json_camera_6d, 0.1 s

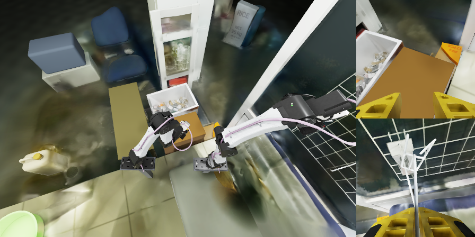R 505 9 563, 73 9 68, 25 89 -39, 3. L 51 67 1099, 51 -37 78, 75 63 -19, 30. Camera 1264, 1 -49 -87
{"right": {"position": [0.505, 0.009, 0.563], "rotation": [0.636, -0.448, -0.628, 0.245, 0.889, -0.386], "gripper": 0.003}, "left": {"position": [0.051, 0.067, 1.099], "rotation": [0.421, -0.680, -0.600, 0.749, 0.634, -0.193], "gripper": 0.030}}

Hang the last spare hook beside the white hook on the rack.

{"right": {"position": [0.541, 0.049, 0.536], "rotation": [0.492, -0.644, -0.586, 0.334, 0.761, -0.556], "gripper": 0.000}, "left": {"position": [0.051, 0.067, 1.099], "rotation": [0.421, -0.680, -0.600, 0.749, 0.634, -0.193], "gripper": 0.030}}
